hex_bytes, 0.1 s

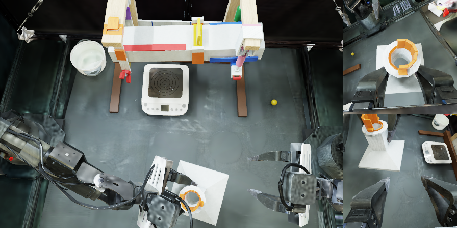R 177 585 81, -75 62 23, 9 -26 96, 60. L 42 632 44, 83 55 -5, -27 31 -91, 42. Camera 836, 0 93 36, 100 0 0

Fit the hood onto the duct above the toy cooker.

81B7EF82D7CA8647F90007D27C379080D813835871
